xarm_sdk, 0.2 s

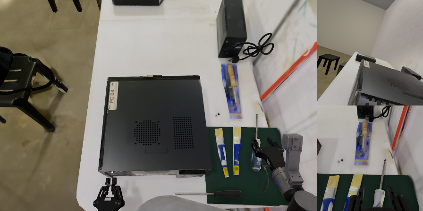R 394 -258 94, 82 17 -55, 20 -98 0, 47. L 146 214 168, 98 20 1, 18 -92 35, 15. Camera 112 63 831, 42 9 -90, 21 -98 0
right.set_servo_cartesian([393.7, -257.9, 94.3, -179.8, -56.8, 11.2])
right.set_gripper_position(564)
left.set_servo_cartesian([145.5, 214.5, 168.0, 89.0, -69.3, 102.5])
left.set_gripper_position(183)

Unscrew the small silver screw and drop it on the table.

right.set_servo_cartesian([393.6, -258.0, 94.1, -179.9, -56.8, 11.4])
right.set_gripper_position(563)
left.set_servo_cartesian([153.2, 213.6, 168.9, 89.7, -60.9, 103.3])
left.set_gripper_position(165)
